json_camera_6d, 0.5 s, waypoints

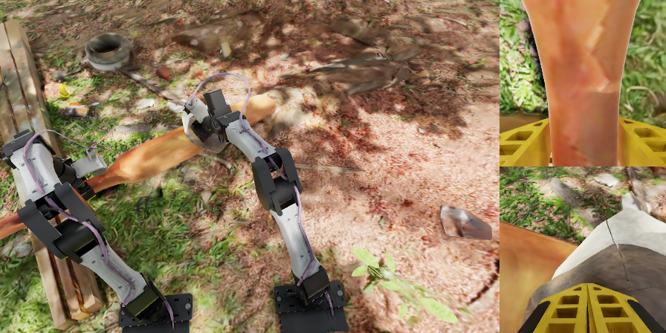R -189 -138 1020, -66 -3 76, 56 -68 46, 0. L -487 64 877, 12 39 91, 61 69 -38, 47. Camera 918, -1 -57 -82
{"right": {"position": [-0.189, -0.138, 1.020], "rotation": [-0.504, -0.730, -0.463, 0.563, -0.683, 0.465], "gripper": 0.000}, "left": {"position": [-0.487, 0.064, 0.877], "rotation": [0.782, -0.603, 0.156, 0.611, 0.695, -0.380], "gripper": 0.047}}

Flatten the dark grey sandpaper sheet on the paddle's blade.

{"right": {"position": [-0.189, -0.135, 1.028], "rotation": [-0.498, -0.727, -0.472, 0.558, -0.686, 0.467], "gripper": 0.000}, "left": {"position": [-0.487, 0.064, 0.877], "rotation": [0.782, -0.603, 0.160, 0.613, 0.694, -0.378], "gripper": 0.039}}
